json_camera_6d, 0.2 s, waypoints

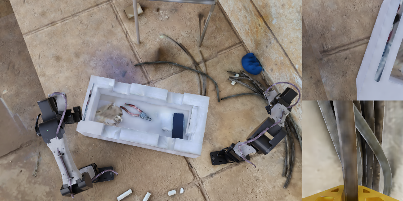R 667 49 1490, 37 12 92, 86 -42 -30, 8. L -375 52 1233, -5 -20 98, 99 -13 3, 94. Camera 1511, -1 -27 -96
{"right": {"position": [0.667, 0.049, 1.490], "rotation": [-0.353, -0.900, 0.257, 0.858, -0.420, -0.295], "gripper": 0.008}, "left": {"position": [-0.375, 0.052, 1.233], "rotation": [-0.120, -0.971, -0.205, 0.991, -0.128, 0.027], "gripper": 0.094}}

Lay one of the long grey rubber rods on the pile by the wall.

{"right": {"position": [0.673, 0.050, 1.498], "rotation": [-0.351, -0.898, 0.264, 0.853, -0.423, -0.306], "gripper": 0.000}, "left": {"position": [-0.375, 0.052, 1.233], "rotation": [-0.120, -0.971, -0.205, 0.991, -0.128, 0.027], "gripper": 0.094}}
